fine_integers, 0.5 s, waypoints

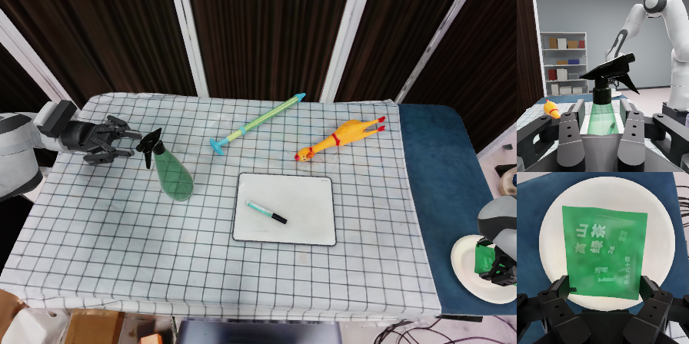R 378 -580 54, 0 0 -100, -97 25 0, 78. L 554 321 243, -13 -99 5, -99 13 -1, 41. Camera 183 -8 792, 49 3 -87, 6 -100 0
37833,-57994,5356,19205,-24832,20,7777,55448,32116,24260,10780,-12312,11421,4138

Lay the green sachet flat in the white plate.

37638,-57852,3269,19192,-24825,1,6600,55452,32120,24251,10767,-12311,11408,4145
